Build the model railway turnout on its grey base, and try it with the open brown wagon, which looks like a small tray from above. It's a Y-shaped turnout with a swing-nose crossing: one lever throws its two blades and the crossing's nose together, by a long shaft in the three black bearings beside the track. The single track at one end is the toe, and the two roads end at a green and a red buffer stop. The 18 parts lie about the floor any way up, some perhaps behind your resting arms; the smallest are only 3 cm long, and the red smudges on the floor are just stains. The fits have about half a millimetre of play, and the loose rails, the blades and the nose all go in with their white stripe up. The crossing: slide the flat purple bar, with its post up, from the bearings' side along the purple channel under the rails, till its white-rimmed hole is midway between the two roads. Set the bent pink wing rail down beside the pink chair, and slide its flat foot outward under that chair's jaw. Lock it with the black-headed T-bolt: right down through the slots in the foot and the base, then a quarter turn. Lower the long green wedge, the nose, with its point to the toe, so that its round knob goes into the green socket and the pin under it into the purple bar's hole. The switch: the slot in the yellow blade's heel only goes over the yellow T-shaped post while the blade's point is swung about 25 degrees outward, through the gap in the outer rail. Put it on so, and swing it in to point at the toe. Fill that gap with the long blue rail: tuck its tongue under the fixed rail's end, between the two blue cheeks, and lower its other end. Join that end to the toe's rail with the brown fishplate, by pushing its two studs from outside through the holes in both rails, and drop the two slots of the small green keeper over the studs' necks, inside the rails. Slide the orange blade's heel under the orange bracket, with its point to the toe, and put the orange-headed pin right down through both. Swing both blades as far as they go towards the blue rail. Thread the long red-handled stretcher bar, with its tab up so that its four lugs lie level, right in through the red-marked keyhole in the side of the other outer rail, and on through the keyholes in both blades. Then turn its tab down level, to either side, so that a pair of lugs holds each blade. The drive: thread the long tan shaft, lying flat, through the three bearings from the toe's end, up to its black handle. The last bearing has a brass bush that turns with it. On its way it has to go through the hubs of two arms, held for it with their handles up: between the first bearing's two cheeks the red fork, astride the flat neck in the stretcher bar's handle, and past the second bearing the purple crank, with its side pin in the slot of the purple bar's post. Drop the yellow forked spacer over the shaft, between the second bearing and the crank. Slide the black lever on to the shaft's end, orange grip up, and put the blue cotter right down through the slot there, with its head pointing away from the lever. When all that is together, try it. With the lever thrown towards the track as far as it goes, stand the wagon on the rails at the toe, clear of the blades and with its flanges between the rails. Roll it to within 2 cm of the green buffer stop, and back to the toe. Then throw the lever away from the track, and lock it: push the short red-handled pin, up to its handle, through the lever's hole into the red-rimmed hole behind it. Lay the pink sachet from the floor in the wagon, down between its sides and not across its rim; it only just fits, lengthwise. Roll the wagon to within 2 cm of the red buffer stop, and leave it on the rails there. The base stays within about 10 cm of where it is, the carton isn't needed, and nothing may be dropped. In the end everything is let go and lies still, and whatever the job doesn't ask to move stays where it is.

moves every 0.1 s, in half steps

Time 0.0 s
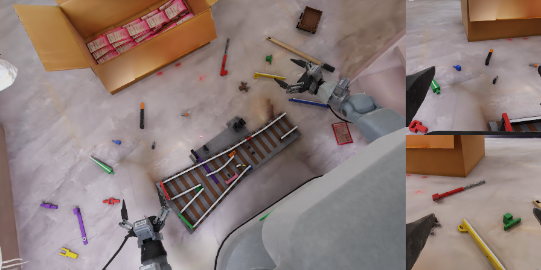C576 R569751380426528561564502577102e641672266 L450722267470528591595498532102e531648152

L483480496491500496500
L467458493480500494500
L448446495473502494460e446454455
L447456497469502492460e430460461
L442466493467504493460
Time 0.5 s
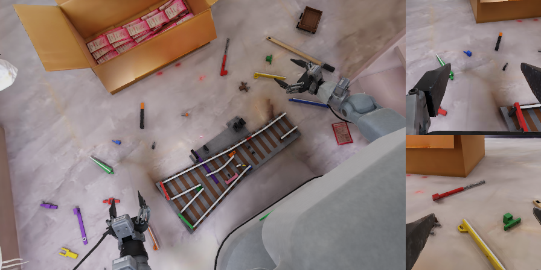C576 R569751380426528561564502577101e641672266 L440716264473551582594497533067e520641146

L436472492467504493460
L427476491467502493467
L425482494468502494479
L448486499481502497492
L447494497482502495500
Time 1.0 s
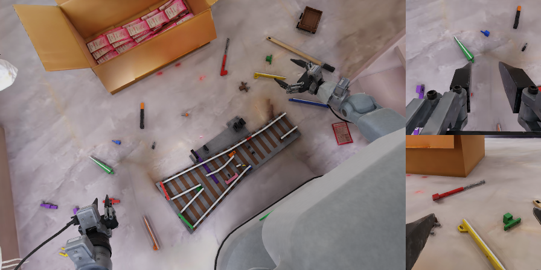C576 R569751380426528561564502577101e641672266 L425713261479572566595498532029e498637146

L439510484473500490500e393468511
L437500490479500496500e398460510
L441510488476500496500
L440524482472500491500
L440514490477500495500e389432528
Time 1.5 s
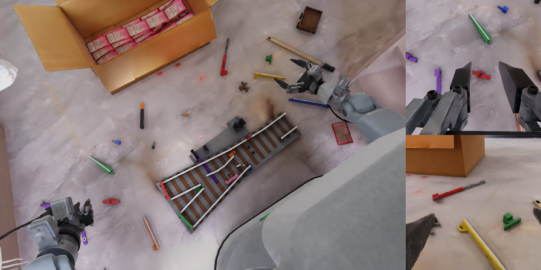C576 R569751380426528561564502577101e641672266 L410715259485586549595499532029e473628151

L442526483476500494500e378402540
L443542477470502490500
L444536476473500494500
L447540480474498495500e402412582
L448550481471500493500e413446589
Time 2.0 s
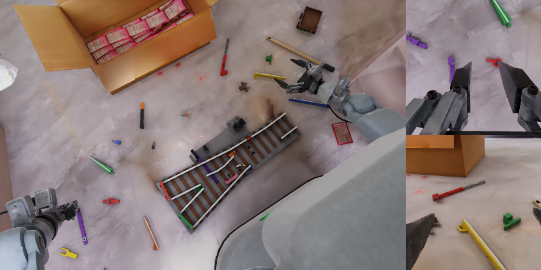C576 R569751380426528561564502577101e641672266 L399723257491595531595498532029e447608165

L443546470472500496500
L453554481472500491500e446494587
L442562483469500492500e429482623
L430568479464500493500e425476649
L423582476461500494500e428492663
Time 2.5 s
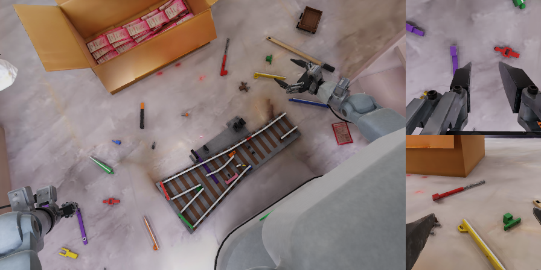C576 R569751380426528561564502577101e641672266 L398735255498598520595495532029e438608180

L412588474460502495500e432502675
L396584473460502500500e441508679
L390556474465504506500e452502655
L397538478476504511500e469500621
L423526486488500511500e486504572
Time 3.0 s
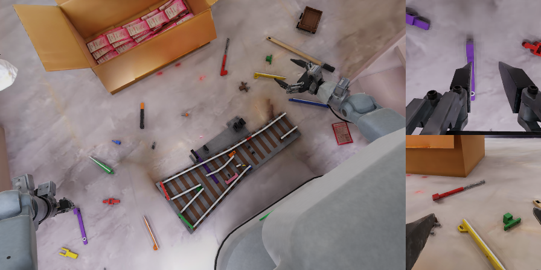C576 R569751380426528561564502577101e641672266 L387750253501600502595498531029e431612204

L470530483495498504500
L493528493
L495524492
L496520495
L496518495
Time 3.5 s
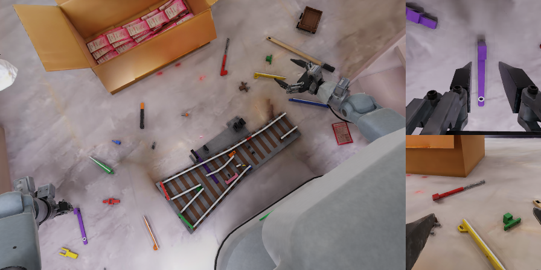C576 R569751380426528561564502577101e641672266 L384756252500600501595500532029e431615209

L498516496e498502525
L498516496e498500525
L493514493
L495508497
L498504496
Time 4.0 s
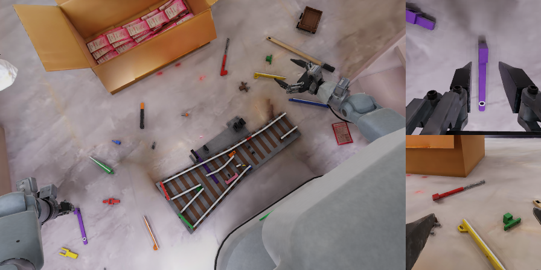C576 R569751380426528561564502577101e641672266 L384759252500600501595500532029e430616213

hold
hold
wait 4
L502516501
L502532501
L501524498
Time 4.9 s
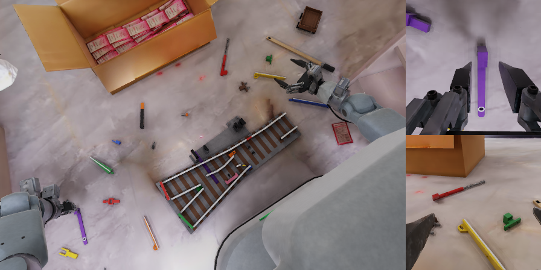C576 R569751380426528561564502577101e641672266 L385763252500600501595499532029e431619215

L499520494
L497520498
L501524498
L497514501
L496510499e501502517
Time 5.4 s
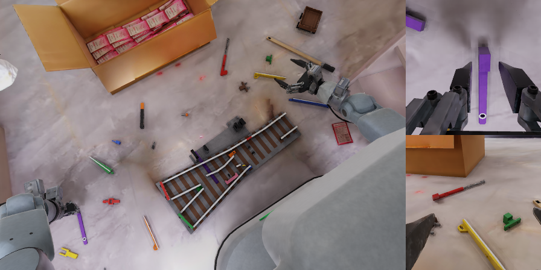C576 R569751380426528561564502577101e641672266 L385768251500600501595499532029e432623218

L498510503e500502519
L497510498
L495510497
L498514496
L499512497
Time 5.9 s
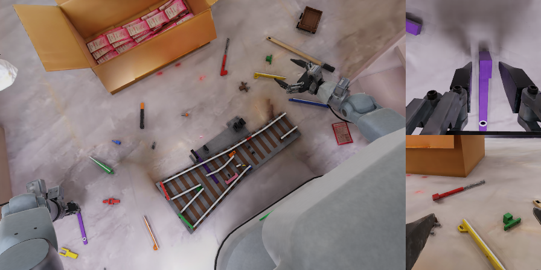C576 R569751380426528561564502577101e641672266 L385771251500600501595500532029e433625221

L498506499
hold
hold
hold
L502500501500500500472
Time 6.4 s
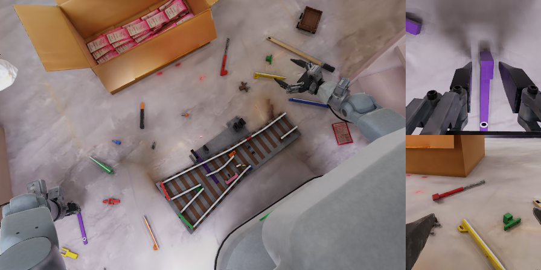C576 R569751380426528561564502577101e641672266 L384771251500600501595500532024e433625222

L502500501500500500472
L502500501500500500482
L502500501500500500490
L502500501500500500490
L502500501500500500490
hold
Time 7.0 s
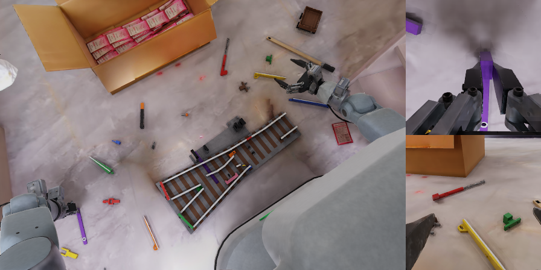C576 R569751380426528561564502577101e641672266 L384771251500600500595500532012e433624220

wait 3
L515456510
L530412517
L553400539
L581414555
L587438557
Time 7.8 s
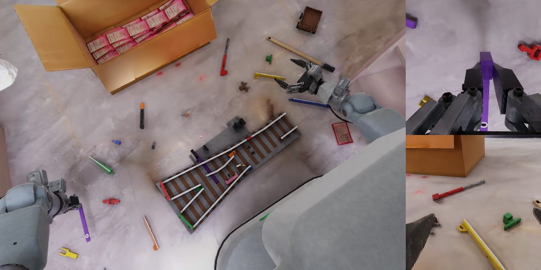C576 R569751380426528561564502577101e641672266 L394753256499600500594501533012e429609209

L572454547
L564462537
L542474527e495472504
L540476523502502501490
L546474521
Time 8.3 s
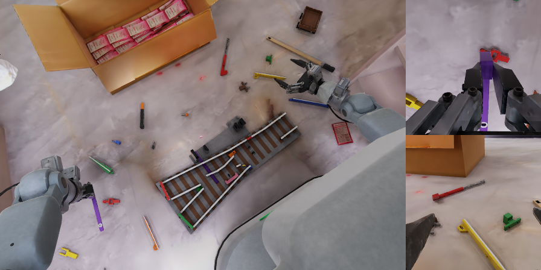C576 R569751380426528561564502577101e641672266 L407745265499600501595501533012e429603206

L565470533503502502490
L544478524
L545482522508502505490
L548476529514502511490
L568474535515504510490e502482482
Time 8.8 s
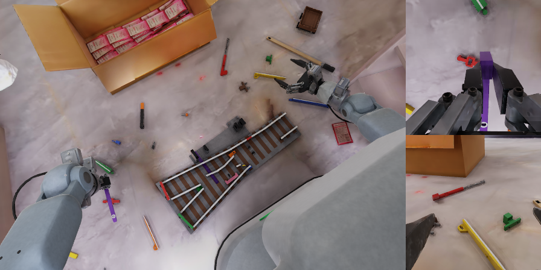C576 R569751380426528561564502577101e641672266 L419739272492599509595505532012e429600202

L552482527511504505490e498482499
L548484522509502504490
L551482528512500508490
L566480534515502507490
L550486523509502504490
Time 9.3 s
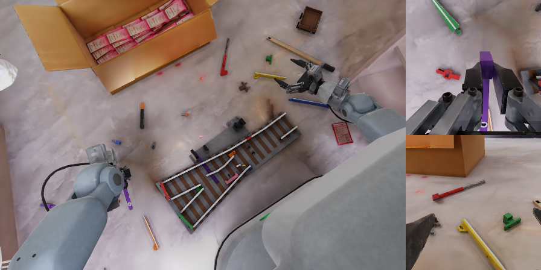C576 R569751380426528561564502577101e641672266 L432734280486597519595507531012e429598201

L549488520509500501490
L551484531512498503490
L567482536514498504490
L550488525509500501490
L551490524508500498490
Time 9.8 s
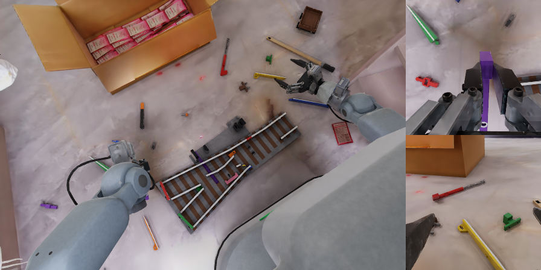C576 R569751380426528561564502577101e641672266 L444730287483594528594507534012e429600203

L550486533512498500490
L568484539513498499490
L549490524507498500490
L547492526508498498490
L554490535509498497490e501526517
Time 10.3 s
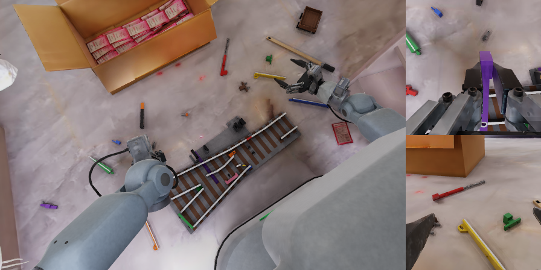C576 R569751380426528561564502577101e641672266 L456727295482591536593503537012e428603208

L565486540510498495490e502530523
L545490529508498495490
L546494528506498494490
L550494537507496493490
L564490544509496489490
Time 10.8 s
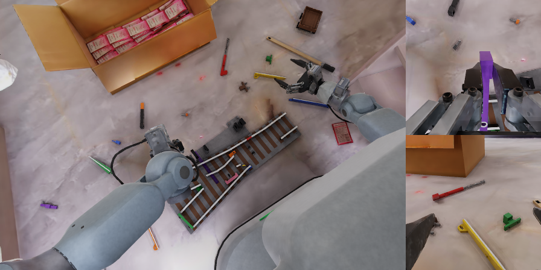C576 R569751380426528561564502577101e641672266 L469724304486589543592495540012e429608215

L541494529507498493490
L540498531504498491490e504524517
L545500541504494486490
L551498554505494484490
L529502536502496489490
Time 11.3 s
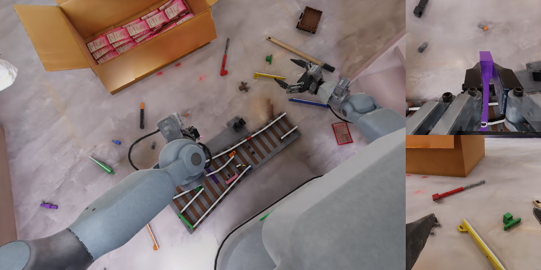C576 R569751380426528561564502577101e641672266 L482723313495589546589483542012e430614222

L520512542495494485490
L523526553488490478490
L513518554491492485490
L489530538482492491490e512524544
L480548530469492492490e518528560
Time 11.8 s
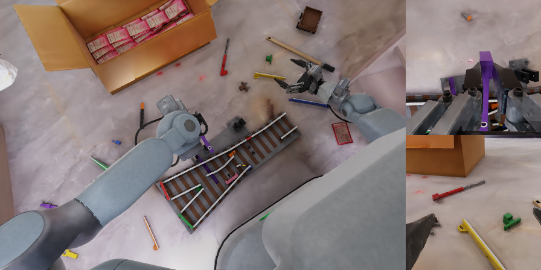C576 R569751380426528561564502577101e641672266 L488729321507594533583477550012e432618233

L468554531465492499490
L460556524463494505490
L459556516464494512490
L458554513466496516490
L465562506479498510490
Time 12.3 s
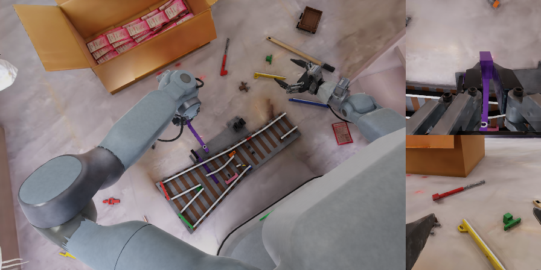C576 R569751380426528561564502577101e641672266 L483742324501600503582497557012e440624253

L464572500493498507490
L466578490495498504490e520542499
L480556490e516534498
L484544495
L489540498
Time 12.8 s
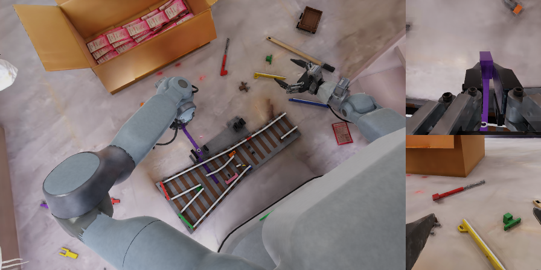C576 R569751380426528561564502577101e641672266 L478756324500600501582500557012e445631255

L491540492
L489536491
L490528493
L492522495
L493520496
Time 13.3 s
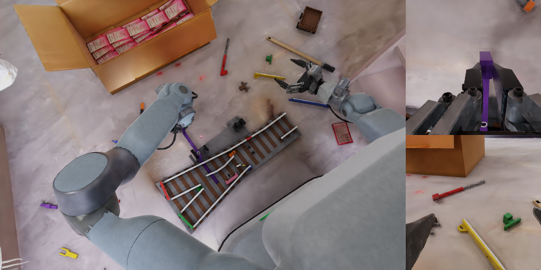C576 R569751380426528561564502577101e641672266 L478762322500600500582500557012e447634256

L491520496
L491520496
L491518496
L493514496
L493508496
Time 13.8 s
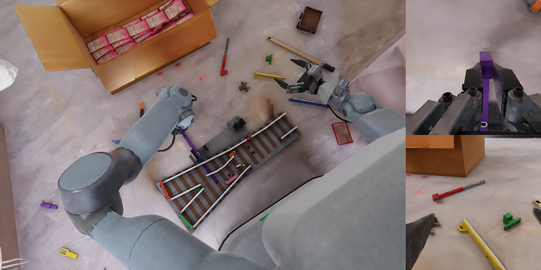C576 R569751380426528561564502577101e641672266 L478766322500600500582500557012e448635256

L494504498e500494507
L494504498e500494507
L492502502
L492502502
L493502500
L494502501
L494502501
L494502501
L493502500
L493502500
L494502501
L494502501
